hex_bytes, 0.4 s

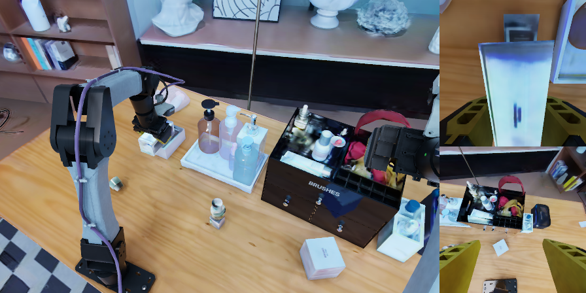R 304 314 272, 32 71 62, 92 -7 -39, 93. L -208 614 628, 6 99 12, 90 0 -43, 50. Camera 705, 0 72 69, 100 0 0

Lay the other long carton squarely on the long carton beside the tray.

8008008008008008000008D884883480681B865E81
